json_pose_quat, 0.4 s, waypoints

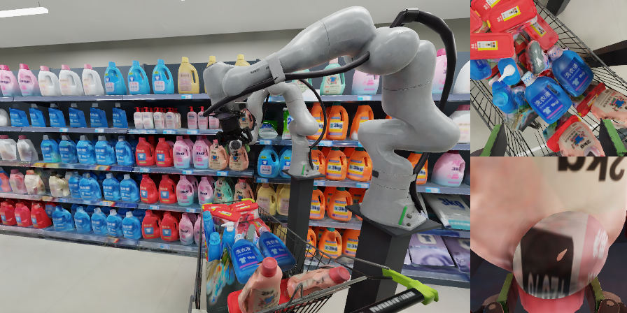R 339 -729 1188, -30 -95 -7, 95 -30 0, 67. L 544 34 1251, -34 -17 -93, -79 59 18, 88. Camera 734 706 1394, -24 -94 -23, -97 25 0
{"right": {"position": [0.339, -0.729, 1.188], "rotation": [0.403, 0.591, 0.432, -0.550], "gripper": 0.067}, "left": {"position": [0.544, 0.034, 1.251], "rotation": [0.193, 0.453, -0.871, -0.002], "gripper": 0.088}}

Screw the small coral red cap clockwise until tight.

{"right": {"position": [0.339, -0.730, 1.174], "rotation": [0.390, 0.598, 0.420, -0.560], "gripper": 0.027}, "left": {"gripper": 0.087}}
